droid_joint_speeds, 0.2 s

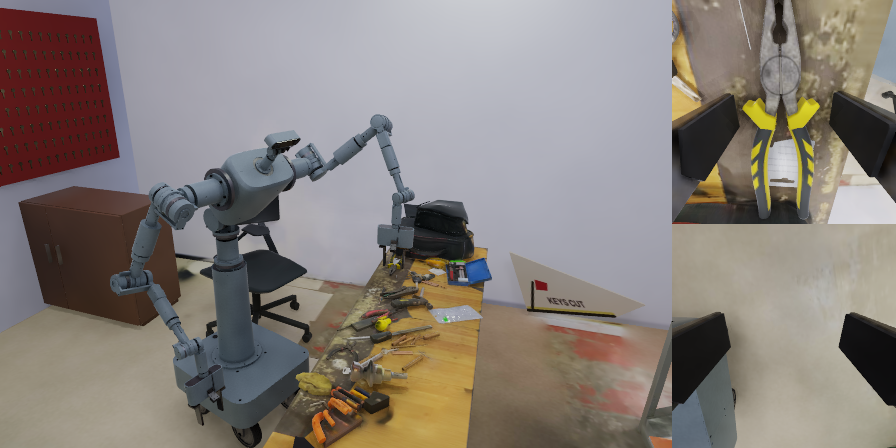R joints 115 -76 -87 -78 16 52 -7, 311 -421 -415, 11 -2 -99, 2 -100 2, 88. L joints -89 70 88 -105 31 -30 -123, 640 381 22, -1 -1 -100, -94 -33 1, 76. Base. Camera 1520 -1206 867, -57 75 -34, 80 60 0

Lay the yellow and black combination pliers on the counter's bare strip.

[0.00, 0.00, 0.00, 0.00, 0.00, 0.00, 0.00, 0.00, 0.03, 0.00, 0.00, 0.01, 0.00, 0.01, 0.00, 0.16, 0.000, 0.000, 0.00]
